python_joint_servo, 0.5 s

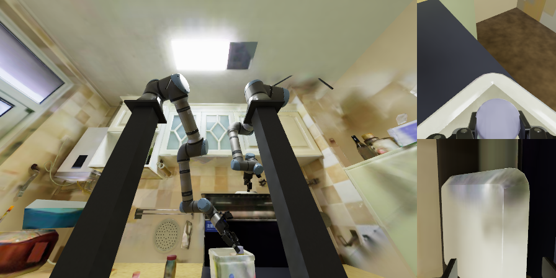R joints -79 -171 -107 57 82 96, 656 -354 524, 76 0 -65, -65 0 -76, 87. L joints -110 -211 -34 -38 46 108, 442 -194 160, -39 -59 -70, -84 55 0, 43. Camera -459 -25 305, 83 1 55, 0 -100 0
right.servo_j([-1.381, -2.982, -1.862, 0.991, 1.428, 1.684])
right.gripper.move(0.087)
left.servo_j([-1.917, -3.678, -0.589, -0.669, 0.810, 1.892])
left.gripper.move(0.043)

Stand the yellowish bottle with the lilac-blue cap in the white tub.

right.gripper.move(0.088)
left.servo_j([-1.934, -3.792, -0.399, -0.730, 0.806, 1.867])
left.gripper.move(0.003)
